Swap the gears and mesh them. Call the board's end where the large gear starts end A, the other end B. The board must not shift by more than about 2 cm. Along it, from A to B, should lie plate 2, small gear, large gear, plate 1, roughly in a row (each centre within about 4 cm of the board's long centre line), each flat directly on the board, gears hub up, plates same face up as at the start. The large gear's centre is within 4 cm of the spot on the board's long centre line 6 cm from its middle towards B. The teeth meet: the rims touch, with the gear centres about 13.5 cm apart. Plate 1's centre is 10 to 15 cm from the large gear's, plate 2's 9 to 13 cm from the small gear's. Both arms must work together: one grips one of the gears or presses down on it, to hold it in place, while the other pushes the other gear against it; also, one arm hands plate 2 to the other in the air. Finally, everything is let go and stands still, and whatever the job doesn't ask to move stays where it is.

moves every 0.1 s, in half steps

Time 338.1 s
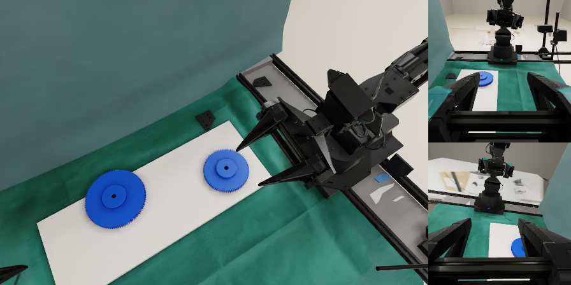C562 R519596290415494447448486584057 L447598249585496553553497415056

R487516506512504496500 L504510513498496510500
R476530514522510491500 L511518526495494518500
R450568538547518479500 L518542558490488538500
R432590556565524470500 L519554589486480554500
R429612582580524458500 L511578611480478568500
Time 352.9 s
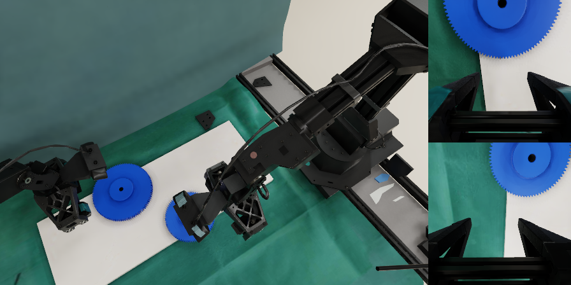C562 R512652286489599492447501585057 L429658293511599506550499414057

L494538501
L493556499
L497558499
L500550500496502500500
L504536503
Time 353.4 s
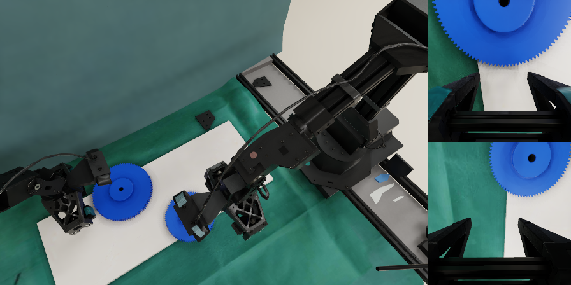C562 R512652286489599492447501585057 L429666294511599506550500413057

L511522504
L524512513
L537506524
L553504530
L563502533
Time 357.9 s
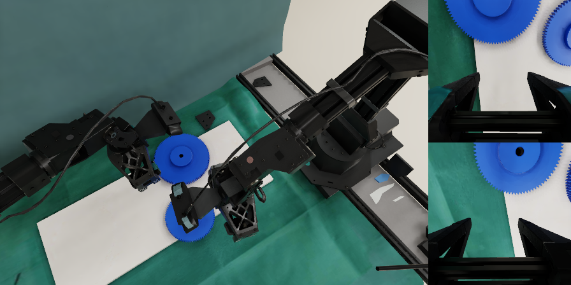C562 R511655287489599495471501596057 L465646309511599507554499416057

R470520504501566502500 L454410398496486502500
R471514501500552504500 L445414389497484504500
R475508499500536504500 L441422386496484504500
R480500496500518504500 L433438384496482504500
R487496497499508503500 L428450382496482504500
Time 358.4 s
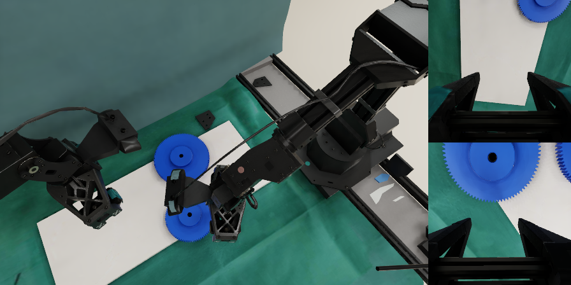C562 R508658288488599500502500600057 L453624286512599509565499424057

R489496496 L430466394496484506500
R489494496 L436480407496488506500
R491494496 L448500432495490507500
R491492496 L463510452494492505500
R494496496 L476520474493496508500
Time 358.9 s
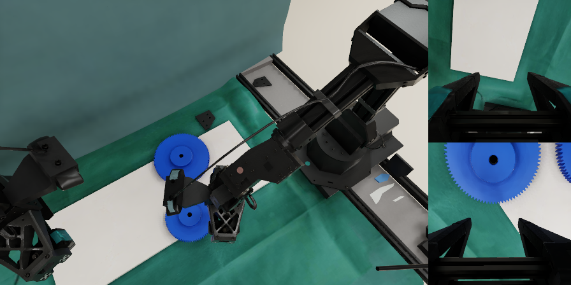C562 R507658287488599500503501600057 L443615270512599511571499430057

R495496498 L488524488493500508500
R497498499 L496526496493500508500
L496528497493500508500
L497528499495498507500
L497528499495500507500
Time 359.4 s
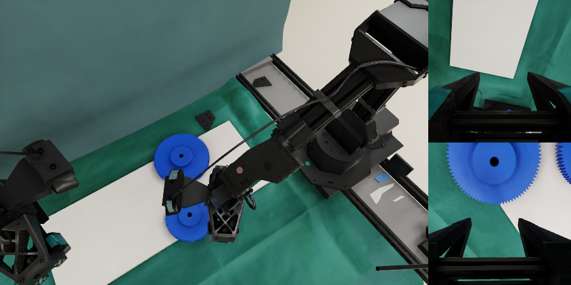C562 R507658287487599499503501600057 L442616269511599510571500430057

L498524501494500505500
L500516500
L498510501
L500506500
hold
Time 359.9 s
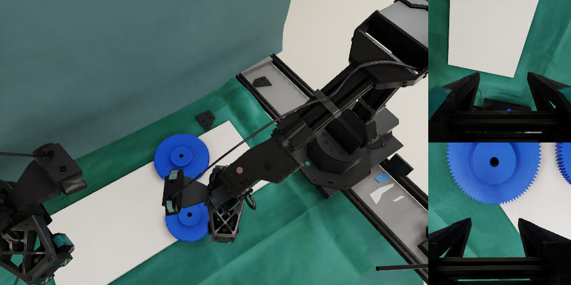C562 R506658287487599499503501600057 L442618269509599508571499430057

hold
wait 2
R501510502
R503520501
R505540502
R514558506
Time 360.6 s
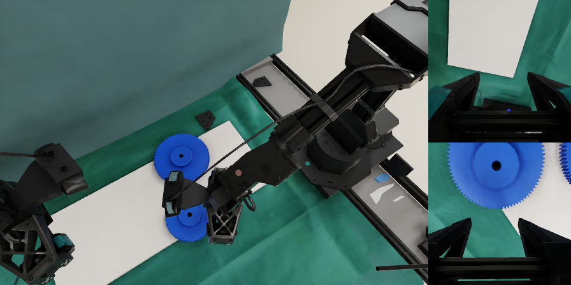C562 R506661286486599499503502600057 L442618269509599508571499430057

R513558507
R510550506
R501532506
R496522506
R481512507
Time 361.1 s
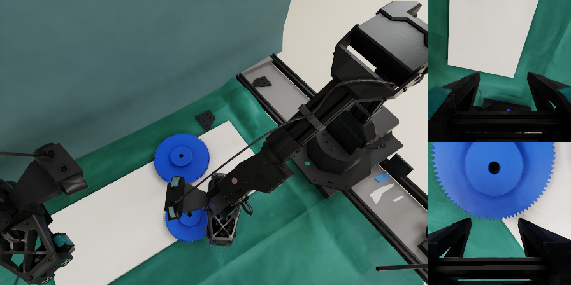C562 R505668287486599499503501600057 L442618269509599508571499430057

R466504504
R453502505
R446502504
R438500506
R434500506
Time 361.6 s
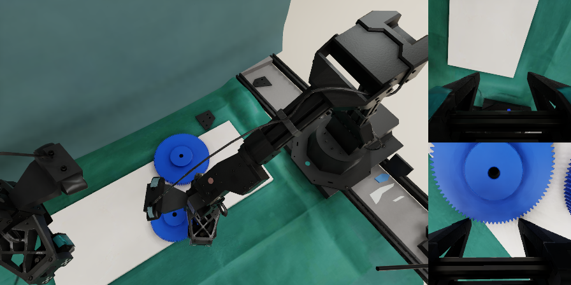C562 R494669287487599499503501600057 L442618269509599508571499430057

R434500506
R431500505
R433498504
R433498504
R430498503
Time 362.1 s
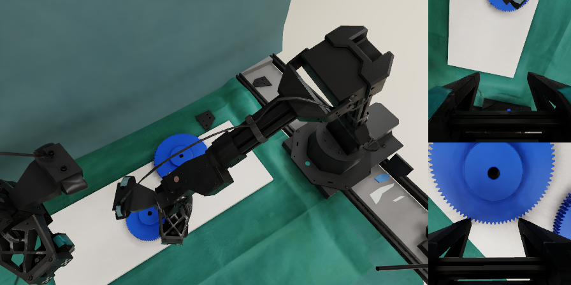C562 R479669288487599500503501600057 L442618269509599508571499430057

R430496503
R433496504
R435492503
R459484503
R481474503
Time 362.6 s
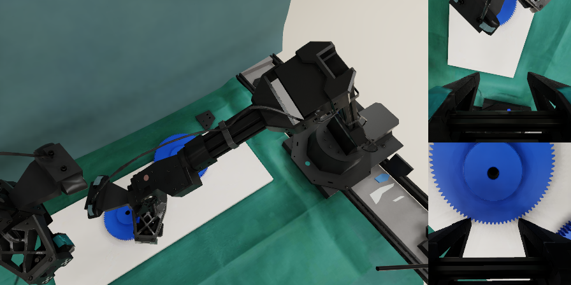C562 R467669288488599500503501600057 L442618269509599508571499430057

R506454499
R521440498
R517432498
R514438497
R510460497
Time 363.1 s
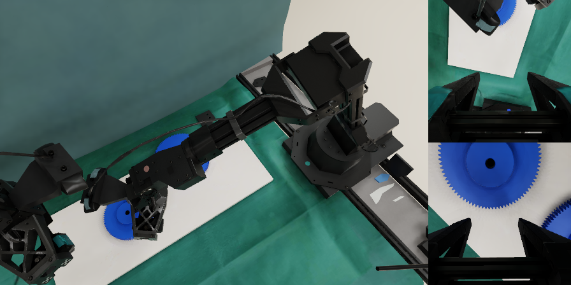C562 R469661289488599500504500600057 L442618269509599508571499430057

R509474496
R506478495
R504480494
R505484493
R505484493
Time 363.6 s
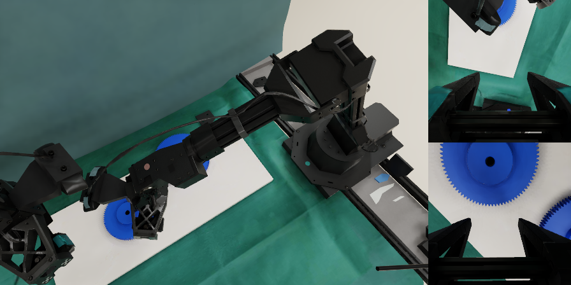C562 R469659289488599500504501600057 L442618269509599508571499430057

R504488496
R503492496
hold
hold
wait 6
R499502512502492499500
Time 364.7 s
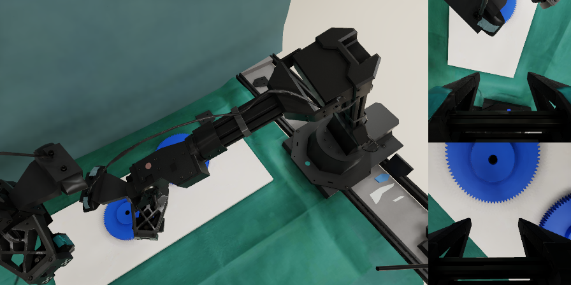C562 R470658288487599499502501600057 L442618269509599508571499430057

R500502522502484499500
R495500554503464496500
R493500584505450493500
R494502606504442491500 L508516512504498498500
R499504610504440489500 L513536522504498496500
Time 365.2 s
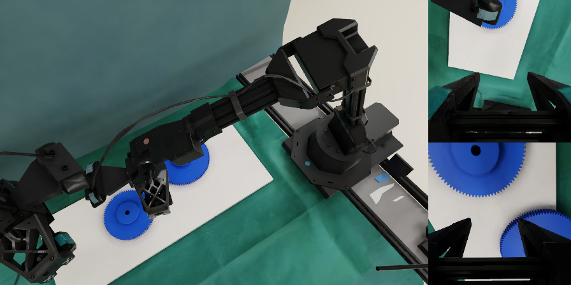C562 R469658299491600499469498595057 L442619269509599509571499430057

R505504605500438491500 L523578538509498491500
R511504602498436492500 L529608550512496488500
R516502599497436495500 L529630555515494486500
R518502598497436495500 L527636554517494485500
R521502597496434496500 L517626543517494485500
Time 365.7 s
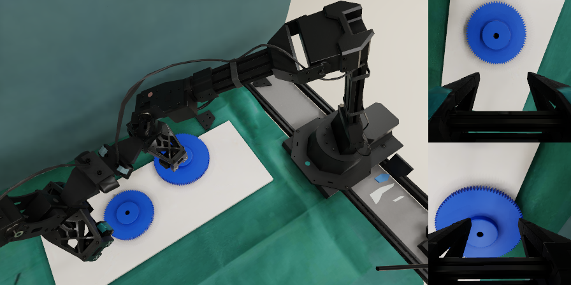C562 R471658321496600497424499565057 L448641279518597518573500432057

R524504598493432495500 L508612534515494486500
R528502596490432498500 L502572521511496490500
R532502591488436499500 L499542507506498495500
R534502581489440501500 L498520501
R534504573489446501500 L496510497
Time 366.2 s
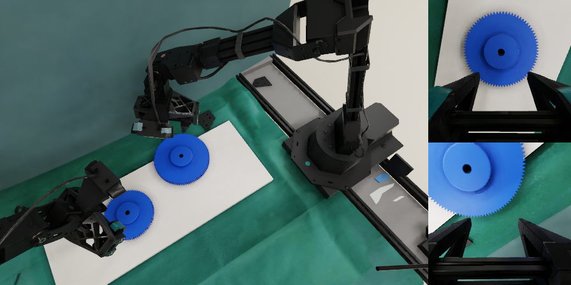C562 R477657342499600490400500508057 L449656284524593526575500433057

R526504552492460502500 L496508496
R520506537494474501500 L496504497
R512504519496488500500 L496502497
R508506507 L496502497
R506506504
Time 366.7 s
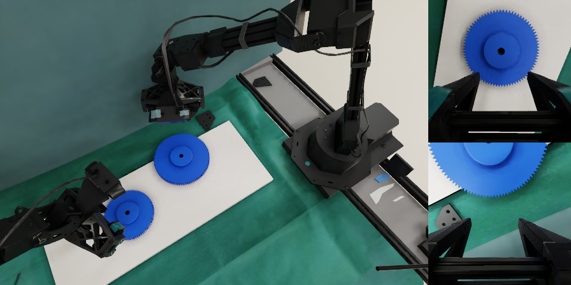C562 R480657348499599488400498491057 L449656284524594526575500433057

R505506502
R504506503
R505506502
R504504504
R504506503
R501504502
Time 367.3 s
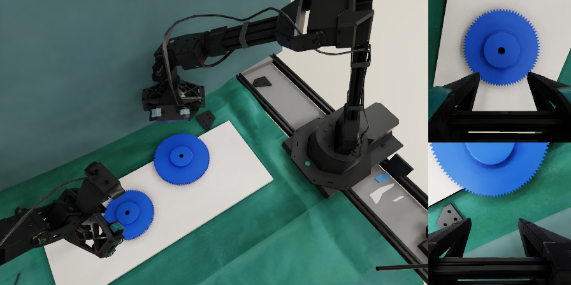C562 R480657349500599487400499492057 L449656284524594526575500433057

R502504499
hold
hold
hold
hold
R502504499
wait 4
R500510500 L500510500
R504520498499504498500 L501518502
R510540497500508500500 L501534502
R512552496500512500500 L499550503
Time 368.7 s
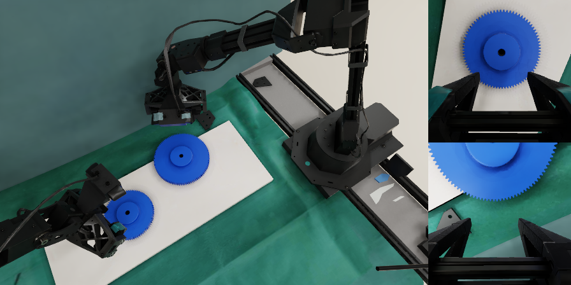C562 R481661348501599487400500493057 L449658284525593527575500433057

R511550495500510500500 L498550501
R508542494500508500500 L498546501
R505526488 L497534499
R502514486 L499524498
R505506473500506500500 L496518497
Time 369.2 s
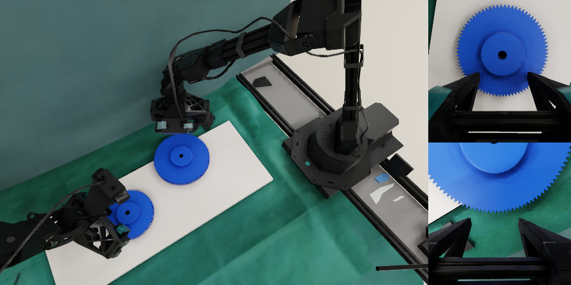C562 R483669347500599487400500500057 L449665284525593527575500433057

R508502462500510500500 L496514497
R514498448501524502500 L498512496
R520492441502534504500 L496512497
R528490430500548504500 L499510498
R533494419499556503500 L497510499
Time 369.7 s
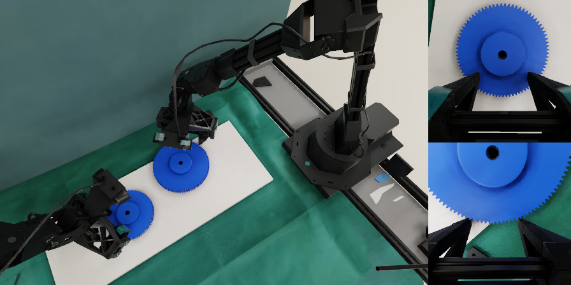C562 R488670337497599488404500528057 L449666284525593527575500433057

R532496421501562502500 L499508498
R527494429501562502500 L499508498
R521496434499560503500 L499508498
R515496437500558504500 L499508498
R506496445500544504500 L497508499
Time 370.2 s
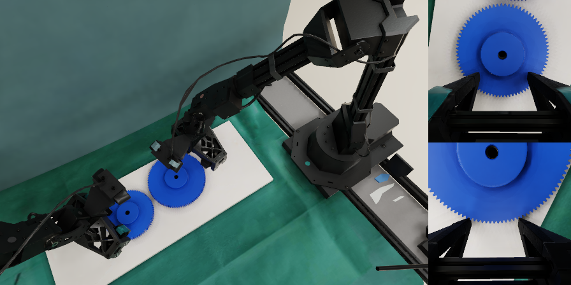C562 R493670325492599490427501569057 L449666284525593527575499433057

R498494452502530504500 L499508498
R495494467501514502500 L499508498
R491494478 L497508499
R490496480 L499506498
R488494481 L496508497
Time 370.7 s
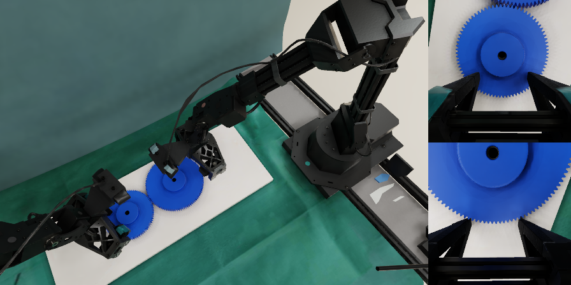C562 R494670321491599492438501579057 L449666284525593527575499433057

R488494481 L499508498
R490496480 L499508498
R490496480 L496508497
R488494481500496504500 L498506496
R488494481498496505500 L496508497
R489496483498496505500 L498508496
R489496483 L496508497
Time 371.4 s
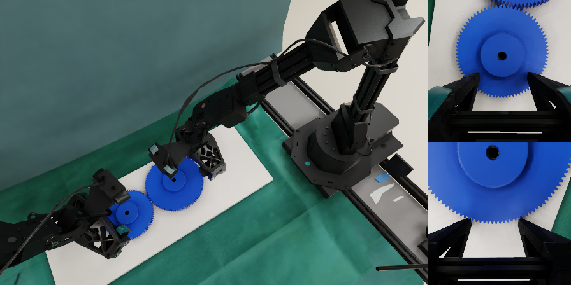C562 R494670321491599492439501579057 L449666284525593527575499434057

R489494483 L497506499
R489494483 L497508499
R490494485 L496508497
R492496484 L496508497
R493496486 L496508497
R490494485 L496508497
R490494485 L496508497
R492496484 L499506498
R490494485 L496508497
R490494485 L496508497
R490496485 L496508497
R490494485 L498508496
R493496486 L498508496
R493496486 L496508497
R490494485 L496508497
R491494487 L497506499
R492496488 L500504500
R493496490 L502498499
R494496492 L501492502
R496492496 L504474504
R501492502 L505456506
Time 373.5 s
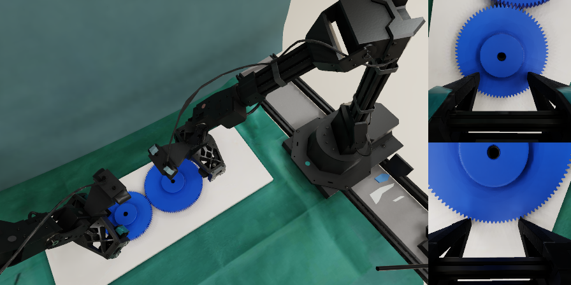C562 R493670320490599491438501578057 L449665284523594525575499433057

R512478510 L508440507
R518462518 L509432509
R514454515495506507500 L509448509
R507452510490512512500 L507462510
R480460496478528522500 L507472510
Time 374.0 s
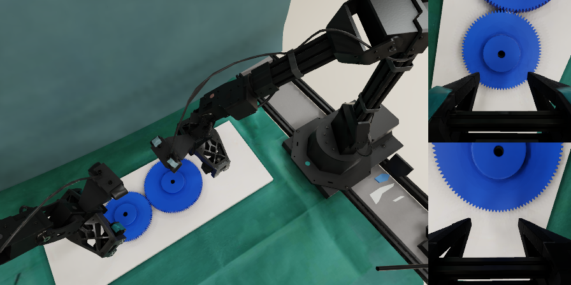C562 R494662319484598486440501580057 L449658284522594524574500433057

R459470485468540534500 L507476510
R441480498465556542500 L507478510
R436484514467568546500 L508478512
R441486552477578543500 L509478509
R451490576483584538500 L506484508
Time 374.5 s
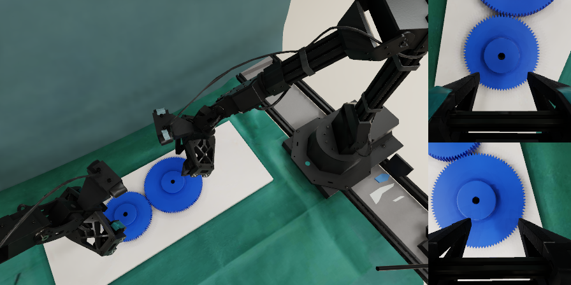C562 R481657319448583480477509597057 L449656285523594525574500433057

R476496613494594532500 L504492503
R500504639497600526500 L503496501
R529510644505596515500
R534508604505564506500
R553516607506568499500
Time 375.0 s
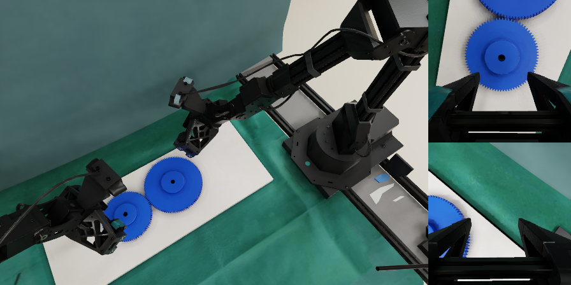C562 R482658341434573516535511593057 L450656285524594526574500433057

R583522617511578495500
R605528626514584488500
R598522599512566488500
R578516571508546489500
R546508539505524493500
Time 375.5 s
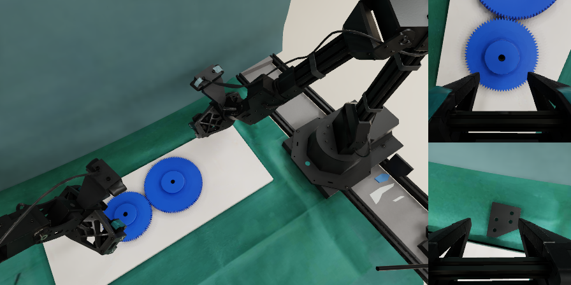C562 R497662358453575547573503569057 L450656285524594526575500433057

R528506524504510496500
R517504516503504496500
R513502513
R512502514
R512500514
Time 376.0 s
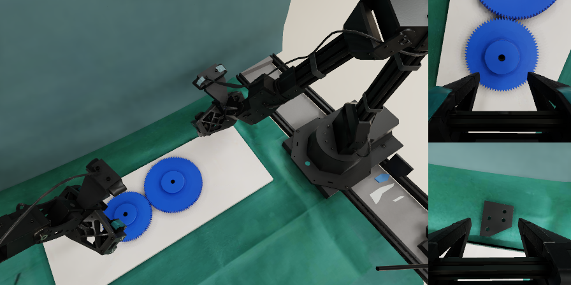C562 R499663360456575549575502566057 L450656285524594526575500433057

R509500513
R505500506
R504502503
hold
hold
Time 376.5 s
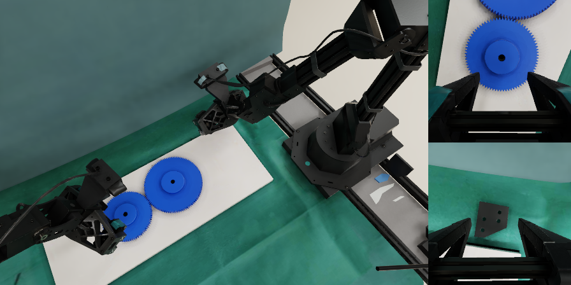C562 R500663361456575550575500566057 L450656285524594526575500433057

hold
R500508500500506500500
R498516501500510500500
R497532499500514500500
R492538497500516500500
R487532493500510500500
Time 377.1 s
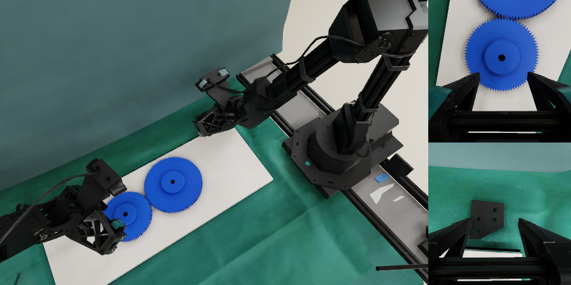C562 R502668362462575554582500558057 L450656285524594526575500433057

R486524494501506502500
R488514495
R489506496
R489502496
R491502496
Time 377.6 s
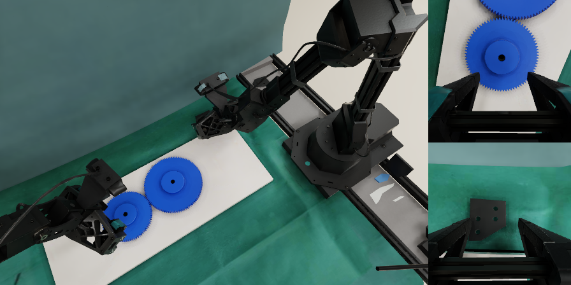C562 R501671362463575555583499556057 L450656285524594526575500433057

R491500496
R491500496
R493500495
R496500497
hold
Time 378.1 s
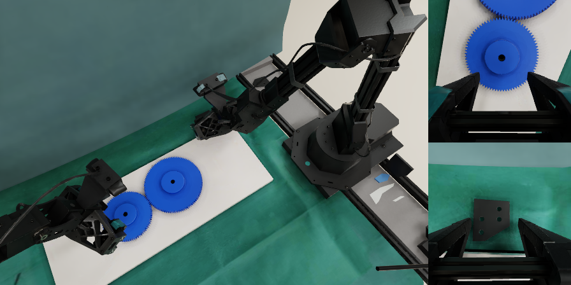C562 R500671361462575555583500556057 L450656285524594526575500433057

hold
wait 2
R500504500
R500508500
R497510499
R495510498
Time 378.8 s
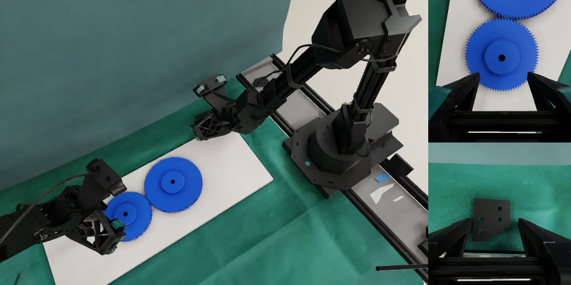C562 R500672361463575555583500556057 L450656285524594526575500433057

R497508499
R497506499
R501508497
R503510496
R503510496
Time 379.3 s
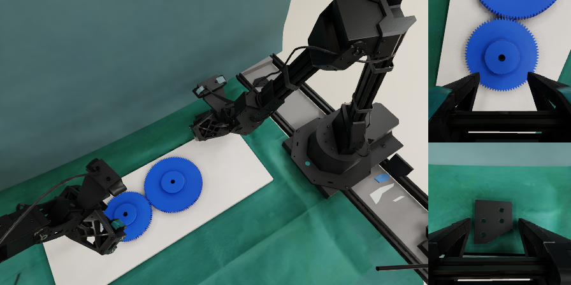C562 R499672361462574556583501556057 L450656285524594526575500433057

R504512498
R505510497
R505510497
R505510497498500496495
R505510497498500496495
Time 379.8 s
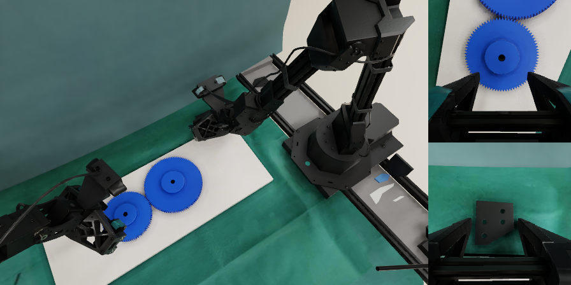C562 R499672361461573556583501556054 L450656285524594526575500433057

R507510496
R508510498
R508510498
R508510498
R508508498498500496492
R508506498498500496492
R510492497498500496460
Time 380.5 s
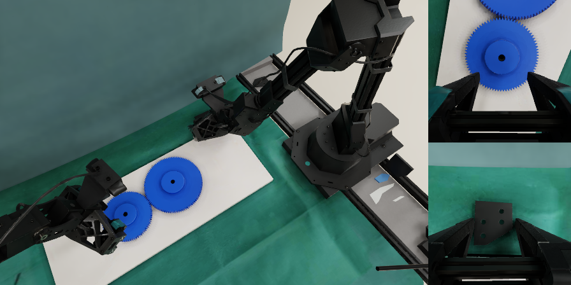C562 R499672361462574556583501556049 L450656285524594526575500433057

R510476497498500496460
R510452497499500498460
R507432496498500501460
R506438495
R504450496
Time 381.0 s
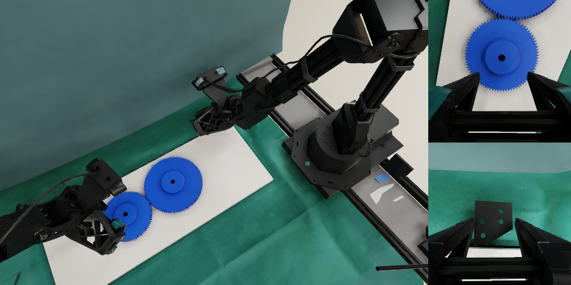C562 R501664361464575555583499556049 L450656285524594526575500433057

R503470496
R499482498
R497488499
R496490500
R496490500
